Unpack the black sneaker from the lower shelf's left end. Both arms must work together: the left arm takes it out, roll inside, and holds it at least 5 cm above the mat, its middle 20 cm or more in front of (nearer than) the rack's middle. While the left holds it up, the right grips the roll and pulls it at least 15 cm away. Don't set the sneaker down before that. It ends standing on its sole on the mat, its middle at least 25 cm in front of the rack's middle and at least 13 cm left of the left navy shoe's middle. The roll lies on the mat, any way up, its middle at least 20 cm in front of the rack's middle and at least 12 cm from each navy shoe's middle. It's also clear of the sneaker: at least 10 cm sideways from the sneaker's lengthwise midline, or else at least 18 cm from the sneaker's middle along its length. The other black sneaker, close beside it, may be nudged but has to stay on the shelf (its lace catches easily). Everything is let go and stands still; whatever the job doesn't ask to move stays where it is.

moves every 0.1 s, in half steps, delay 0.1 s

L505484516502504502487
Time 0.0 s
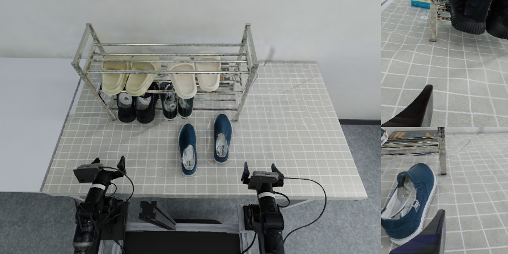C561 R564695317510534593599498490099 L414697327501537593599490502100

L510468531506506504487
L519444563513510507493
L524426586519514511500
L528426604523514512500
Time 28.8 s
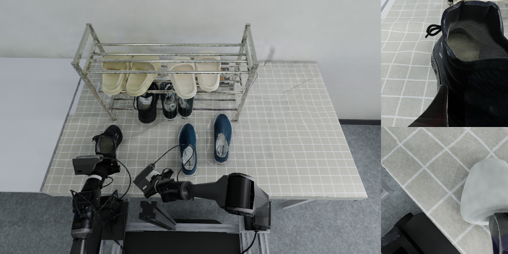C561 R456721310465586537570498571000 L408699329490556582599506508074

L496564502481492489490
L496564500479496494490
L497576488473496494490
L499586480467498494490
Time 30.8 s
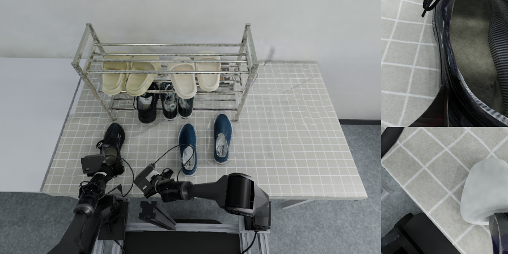C561 R456721310465586537570498571000 L407717329491573568599502512073

hold
hold
hold
hold
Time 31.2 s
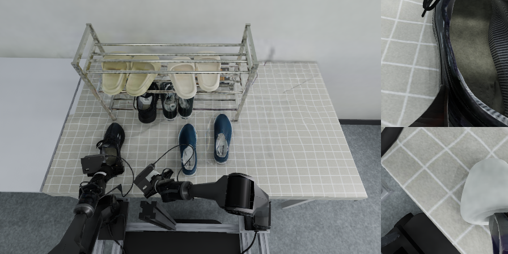C561 R456721310465586537570498571000 L407717329491573568599501512073

hold
hold
hold
R500500500500500500540 L498500500500500502527
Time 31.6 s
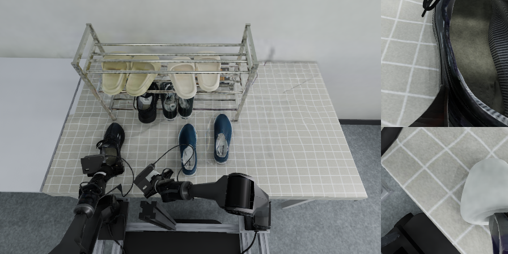C561 R456721310465586537570498571000 L407717329491573568599500512073

R500500500500500500540 L498500500500500500527
R500500500500500500533 L498498502500500500522
R500500500500500500513 L495486512506500504500
R511472489 L495466518516502505500
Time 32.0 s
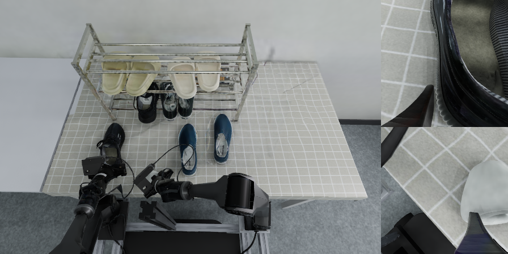C561 R456721310465586537570498571043 L408720327493576564599499513099

R521444480 L497450518527502506500
R526414476 L501426518535504505500
R528396476 L505412514536504505500
R528398476 L507404510534506503500
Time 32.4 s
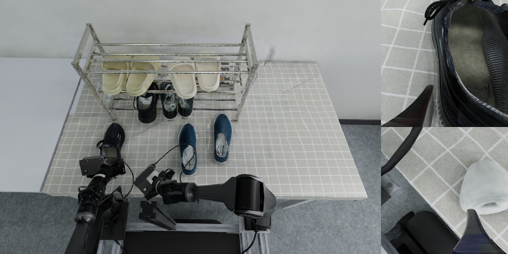C561 R458713308465586537570498571044 L408712328492567574599500512099

R524404474 L509400507532506504500
R515434483 L506408506528504504500
R505464490 L504418504524504502500
R502482496 L500446502516502503500
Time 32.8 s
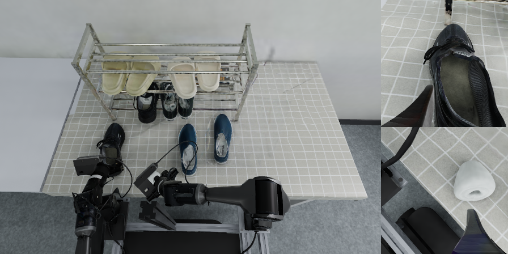C561 R462701305466586537570497571044 L409698329492553584600499509099

R498486496 L498468500508502501500
R498486496 L498482500
R498486496 L498486502
R498488498 L498486502
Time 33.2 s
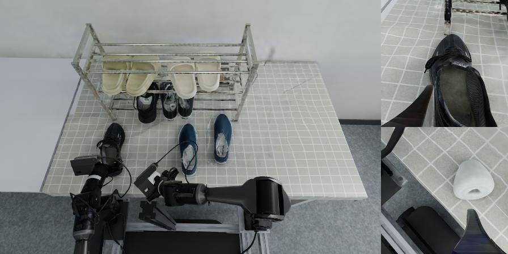C561 R463700304466587537570497571044 L409694329492551586600499509099

R498492498 L498484502
R498496500 L498486502
L498490502
L498496502
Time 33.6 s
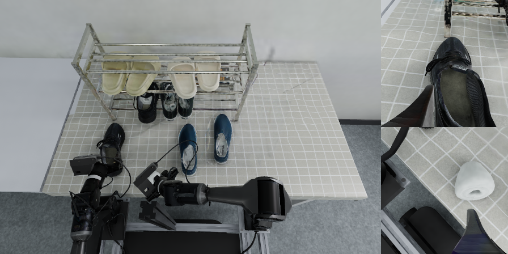C561 R462699304465586537570498571044 L409693329492549587600500509099

hold
hold
hold
hold
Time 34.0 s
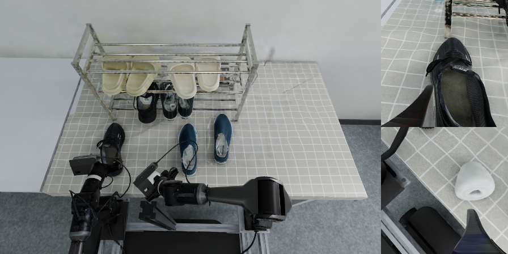C561 R462699304465586537570498571044 L409693329492549587600500509099

hold
hold
hold
hold
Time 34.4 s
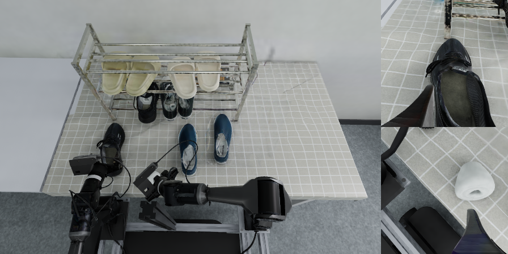C561 R462699304465586537570498571044 L409692330492549587600500509099

hold
hold
hold
hold
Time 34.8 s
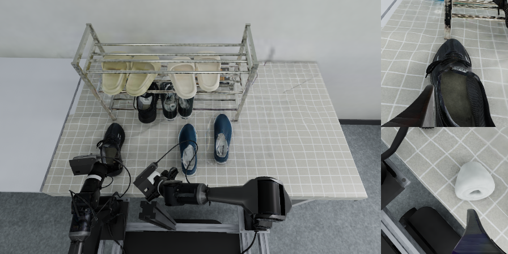C561 R462699304465586537570498571044 L409692330492549587600500509099

hold
hold
hold
hold
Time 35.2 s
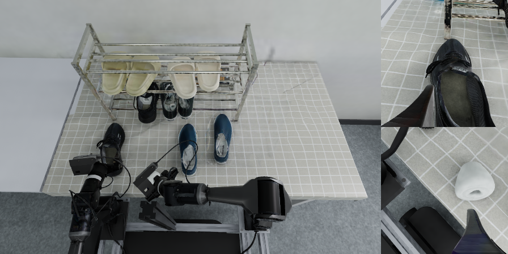C561 R462699304465586537570498571044 L409692330492549587600500509099

hold
hold
hold
hold
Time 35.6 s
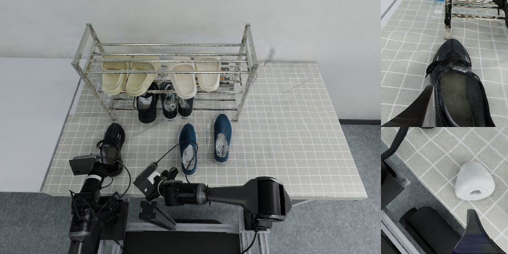C561 R462699304465586537570498571044 L409692330492549587600500509099

done
